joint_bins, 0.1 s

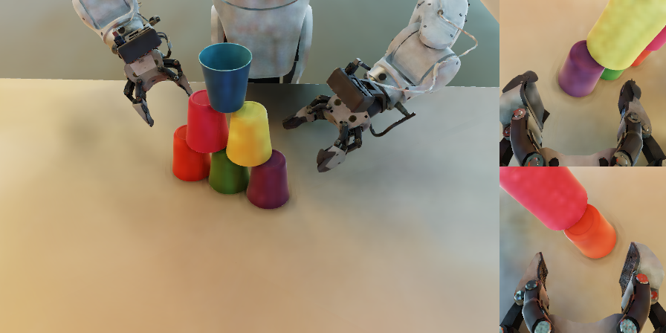R joints -116 -46 79 -124 -43 2 22, 315 -151 101, 66 53 -53, 41 -85 -34, 86. L joints 79 -59 -63 -93 50 -34 -23, 404 79 100, 40 -81 -43, -81 -53 25, 83. Camera 959 -10 595, -71 0 -70, 0 100 1

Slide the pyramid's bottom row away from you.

128 127 123 132 114 129 119 184 130 128 130 129 141 129 137 178
